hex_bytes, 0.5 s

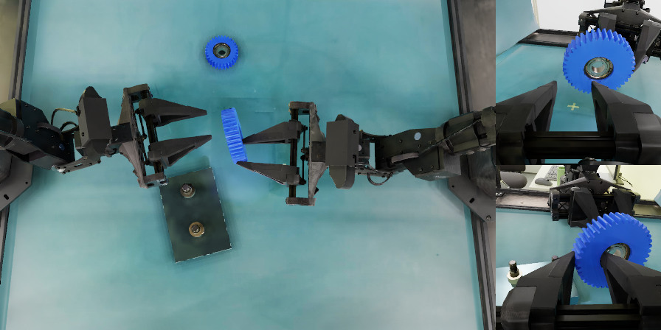R 18 642 161, -99 13 5, 4 -11 99, 25. L -59 647 204, 98 3 22, 22 -1 -98, 34. Camera 805, 3 98 22, 100 -3 0

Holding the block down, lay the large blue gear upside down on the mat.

81B8307B5790945930FFF82B7F688E800800800718
